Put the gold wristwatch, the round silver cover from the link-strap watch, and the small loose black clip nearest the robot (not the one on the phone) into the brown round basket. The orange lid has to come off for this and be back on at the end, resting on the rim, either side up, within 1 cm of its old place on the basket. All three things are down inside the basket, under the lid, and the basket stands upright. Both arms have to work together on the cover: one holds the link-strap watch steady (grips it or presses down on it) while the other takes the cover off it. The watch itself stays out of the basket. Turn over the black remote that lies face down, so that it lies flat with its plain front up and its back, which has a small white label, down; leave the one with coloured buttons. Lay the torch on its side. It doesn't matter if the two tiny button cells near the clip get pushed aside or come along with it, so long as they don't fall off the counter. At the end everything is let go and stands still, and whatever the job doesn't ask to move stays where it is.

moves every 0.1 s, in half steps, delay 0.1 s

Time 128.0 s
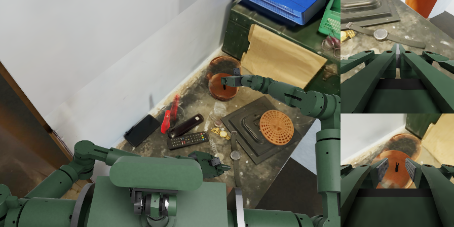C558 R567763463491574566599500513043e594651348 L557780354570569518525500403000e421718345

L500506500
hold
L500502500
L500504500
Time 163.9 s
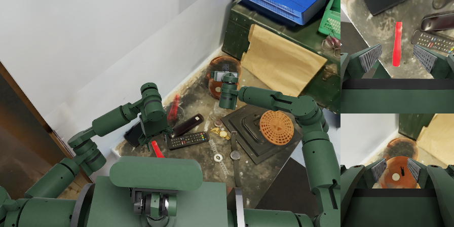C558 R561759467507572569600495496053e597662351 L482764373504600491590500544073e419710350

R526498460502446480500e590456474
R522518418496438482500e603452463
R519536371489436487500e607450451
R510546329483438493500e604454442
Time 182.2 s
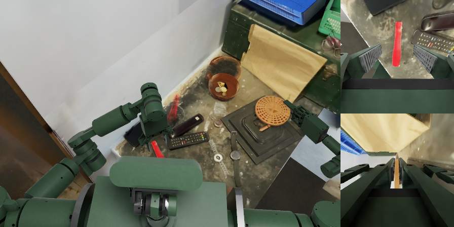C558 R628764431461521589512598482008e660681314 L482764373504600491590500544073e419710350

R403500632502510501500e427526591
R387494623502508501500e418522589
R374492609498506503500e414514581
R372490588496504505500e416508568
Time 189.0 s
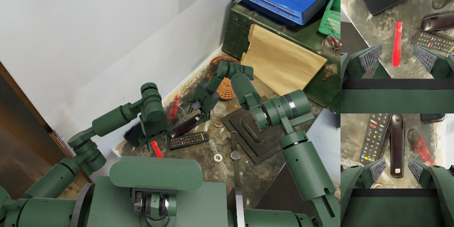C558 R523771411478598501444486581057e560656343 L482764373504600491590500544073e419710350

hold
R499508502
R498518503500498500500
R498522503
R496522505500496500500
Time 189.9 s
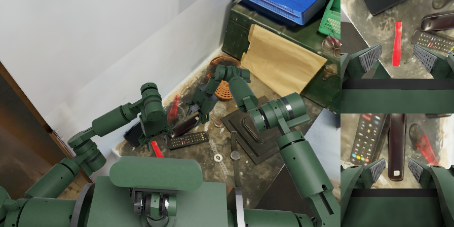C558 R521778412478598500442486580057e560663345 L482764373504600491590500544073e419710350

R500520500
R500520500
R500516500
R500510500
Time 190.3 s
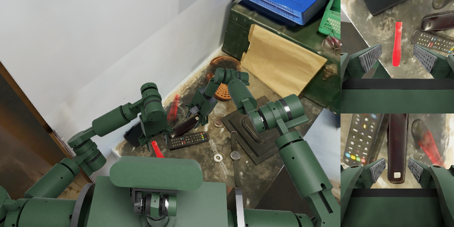C558 R521782412478598500442486580057e561665346 L482764373504600491590500544073e419710350

R500504500500498500495
R500502500500498500495
R500500500500500500495
R500500500500500500489
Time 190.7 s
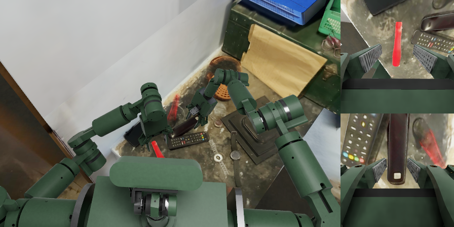C558 R522783412478598500441487580051e561666346 L482764373504600491590500544073e419710350

R500500500500500500495
R500500500500500500489
R500500500500500500489
R500500500500500500495
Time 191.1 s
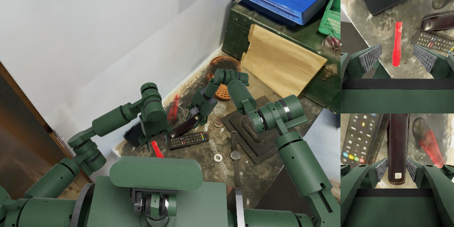C558 R521783412478598500441486580045e561666346 L482764373504600491590500544073e419710350

R500500500500500500495
R500496500500500500495
R500492500500500500505
R500484500
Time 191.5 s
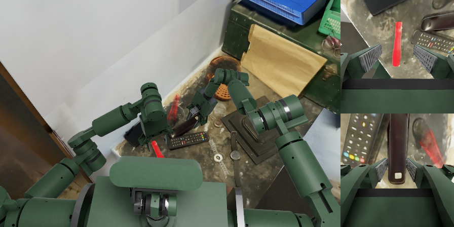C558 R522782412478598500441487580045e561665346 L482764373504600491590500544073e419710350

R500476500
R499474502
R499474502
R500474500
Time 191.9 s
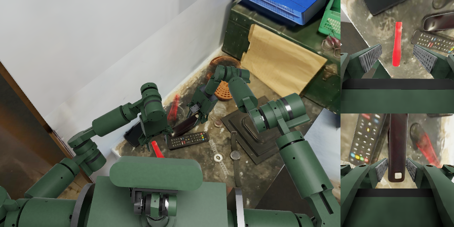C558 R522777412478598500441487580045e561662345 L482764373504600491590500544073e419710350

R500474500
R500474500
R500474500
R499474502
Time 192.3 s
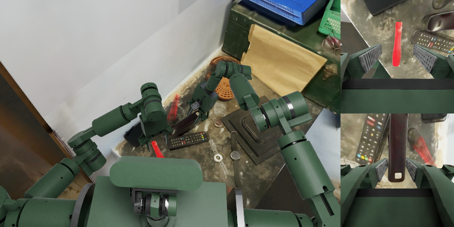C558 R522771412478598500441487580045e560659344 L482764373504600491590500544073e419710350

R499474502
R500474500
R500474500
R499484502
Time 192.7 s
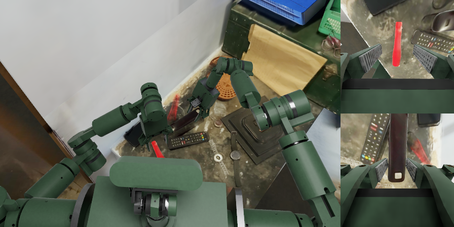C558 R522766412478598500441487580045e560656343 L482764373504600491590500544073e419710350

R499496502
hold
hold
L509504491496500495500e497508498
L536514464489504485500e495526489
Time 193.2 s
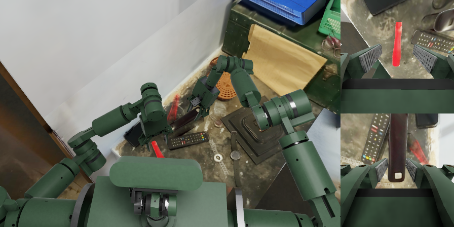C558 R521765412478598500441486580045e560655343 L482764372505599491590500544073e419711350

L570522430478506469500e496546478
L602518399466508455500e496564465
L622500378458506442500e495578452
L633470374452498433500e492590435
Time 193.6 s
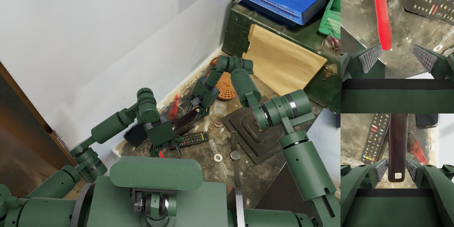C558 R521765412478598500441486580045e560655343 L504767352536587467588480542073e418724342

L630438384449490427500e491594420
L618404412447480423500e490594404
L592384458445470423500e491586390
L560378509445460426500e492576378
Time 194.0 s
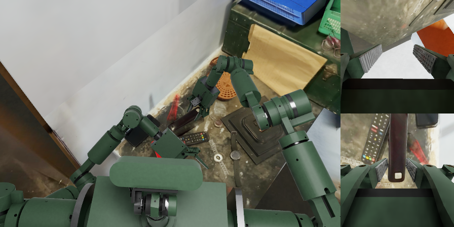C558 R521765412478598500441486580045e560655343 L529747335580535451560456567073e416742323

L523388556446450431500e492566371
L484416594449442441500e490552370
L447454617452440453500e491536373
L422490622456442466500e494522382
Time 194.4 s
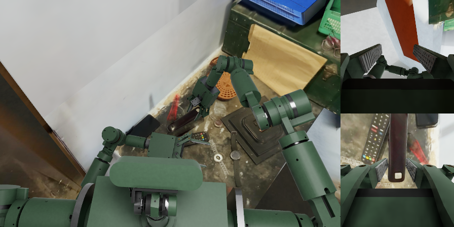C558 R521765412478598500441486580045e560655343 L527727354597481487507471595073e414753297

L412516612460446474500e494512395
L413532590468454482500e495504415
L428536562477466488500e497500439
L457526533487482493500e499498464
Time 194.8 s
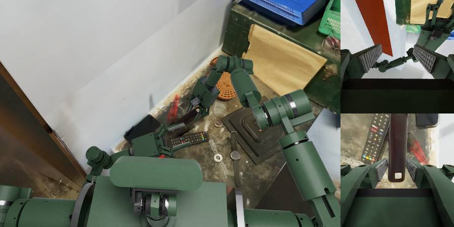C558 R521765412478598500441486580045e560655343 L510732374591468527470496595073e413756279

L485510511496494499500e501500488
hold
hold
hold
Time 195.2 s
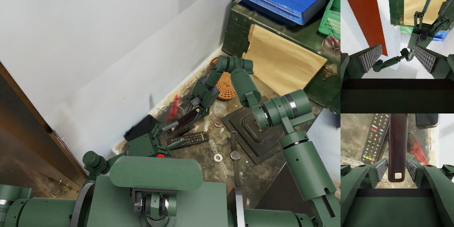C558 R521765412478598500441486580045e561655343 L508734375590468530468498595073e413755276

hold
R508500486496502502500e501492498
R524500453484504508500e510484497
R540494420471510516500e520478500
R546478402462516525500e530472499
R539454405464522533500e534468497
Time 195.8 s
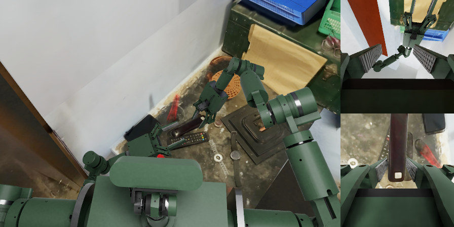C558 R528763396466592483448497585045e564650343 L508734375590468530468498595073e413755276

R528434427472526539500e532464493
R519424452479528539500e529468494
R512432477488524533500e525476496
R507456493496516522500e517486497
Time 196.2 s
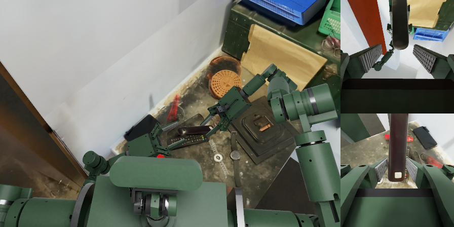C558 R532749384438575478465499594046e570645342 L508734375590468530468498595073e413755276

R506482499499506509500e506494499
R503496500
hold
hold
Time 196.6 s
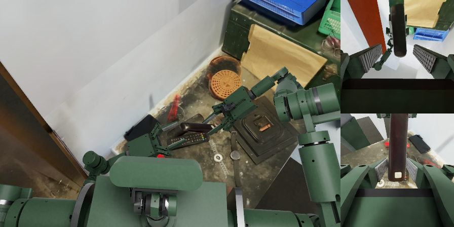C558 R533746384434572479468498595046e571644342 L508734375590468530468498595073e413755277

hold
L506504505
L516506509498502499500
L520504510498502499496
L520504510498502499500
L520504510500502500495e488504523
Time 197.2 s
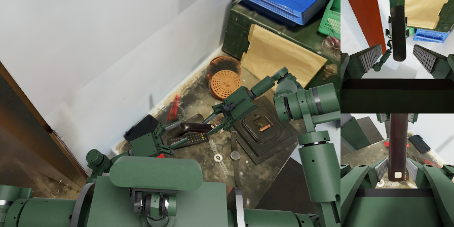C558 R533746384434572479468498595046e571644342 L512735377590468529469500595071e414755280

L519502511500502500500e486506527
L519506508500504500495
L519504508500504500495
L511502505500502500489
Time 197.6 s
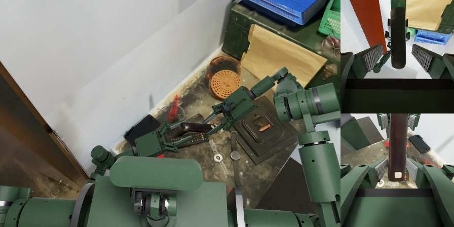C558 R533746384434572479468498595046e571644342 L516736379591468527472500596065e413756284

L503500502500500500489
L502498501500498500489
L502498501500500500489
L502500501500500500489e483504507
